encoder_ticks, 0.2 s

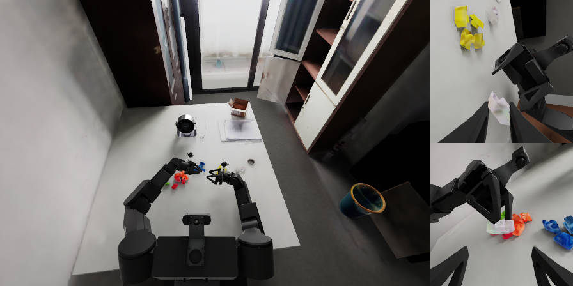R joints -27 9 14 -61 -71 54 53, 494 -33 114, 24 97 -6, 81 -23 -55, 70. L joints 50 -22 -54 60 116 -6 -69, 515 28 120, -11 -92 -37, -22 -34 91, 23. Camera -98 -53 1158, 63 -1 -77, -1 -100 1
1736,2153,2204,1356,1240,2662,2651,70,2612,1792,1432,2736,3363,1978,1268,23

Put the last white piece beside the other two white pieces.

1729,2135,2205,1364,1262,2655,2640,71,2612,1792,1432,2736,3363,1978,1267,18
